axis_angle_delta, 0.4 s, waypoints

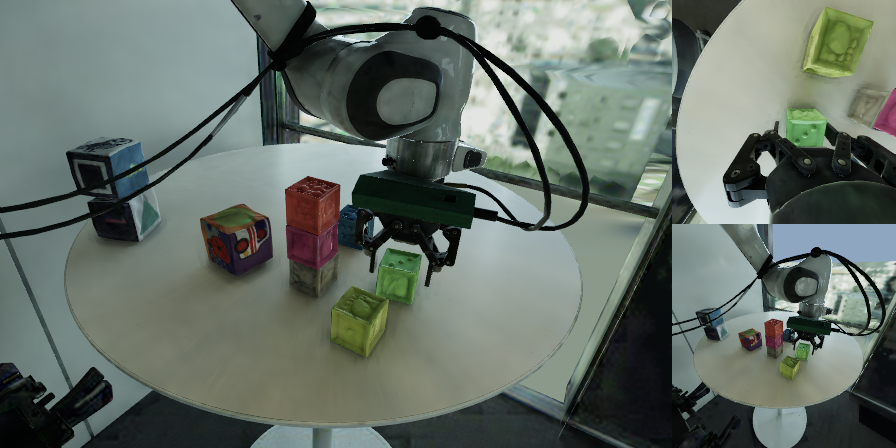R 607 -221 29, -2 1 -100, -26 97 1, 77. Camera 146 -404 386, 73 47 -49, 56 -83 4

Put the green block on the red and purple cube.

position: 0.1 0.0 0.0; rotation: -0.24 -0.91 0.33 1.2; gripper: 7.8
